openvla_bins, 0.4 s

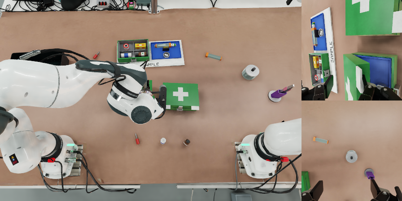R 614 -400 746, 2 43 90, 100 4 -5, 89. L -20 -55 939, 4 -29 96, -1 96 29, 55. Camera 1034, -1 -35 -94

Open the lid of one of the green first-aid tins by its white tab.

128 128 128 128 128 128 255 129 74 128 92 126 128 158
